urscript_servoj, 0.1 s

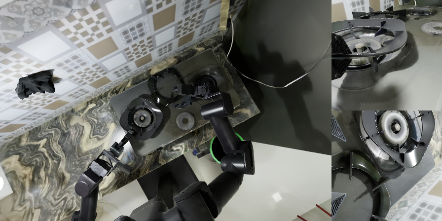R joints 7 -49 -20 -105 -2 31 80, 413 -395 244, 34 54 -77, 85 -53 0, 79. L joints -6 23 -32 -114 -64 -26 -46, 363 -96 207, 36 -75 -55, -24 49 -84, 7. Camera 290 -283 1146, 9 -5 -100, -50 -87 -1
servoj([0.1218, -0.8520, -0.3480, -1.8390, -0.0349, 0.5346, 1.3978]) # right
rq_move(59) # right
servoj([-0.0998, 0.4019, -0.5652, -1.9960, -1.1251, -0.4554, -0.8031]) # left
rq_move(238) # left

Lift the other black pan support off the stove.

rq_move(56) # right
servoj([-0.0982, 0.4017, -0.5525, -2.0302, -1.1048, -0.4529, -0.8117]) # left
rq_move(255) # left
